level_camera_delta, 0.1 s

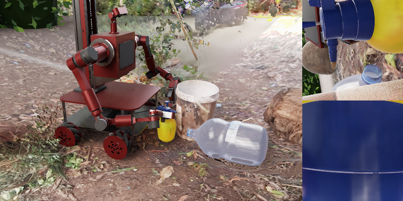R 110 774 1828, 33 40 86, -94 1 35, 67. L 141 726 1980, -24 33 -91, 10 94 31, 91. Camera 977, 0 34 94, 100 0 0

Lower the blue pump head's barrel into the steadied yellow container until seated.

R499503500499500500465 L497499498500500500501
